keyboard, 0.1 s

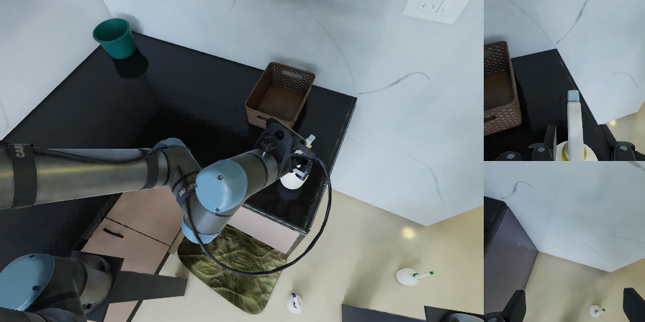R 591 334 233, 8 88 46, 99 -1 -15, 88. L 101 554 308, 56 62 55, 71 0 -71, 42. Camera 771, -7 89 45, 100 7 0

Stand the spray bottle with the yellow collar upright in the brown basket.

L> d2 f4 w1 x1
